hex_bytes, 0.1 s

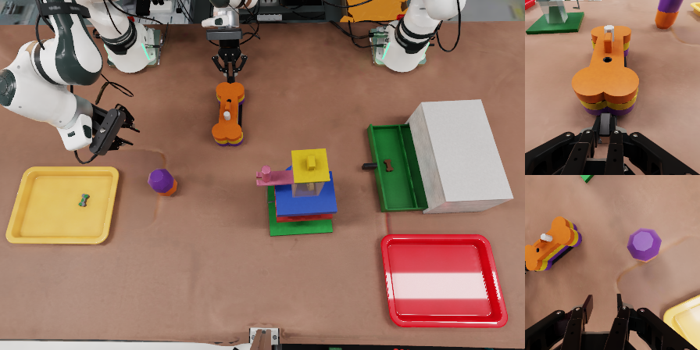R -409 844 447, 32 93 16, -49 31 -81, 39. L -142 1000 763, 0 67 -74, -100 1 1, 17. Camera 1039, -2 93 35, 100 2 0

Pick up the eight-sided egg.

7DB89981F81D8F07408C0800800800800800800FEE
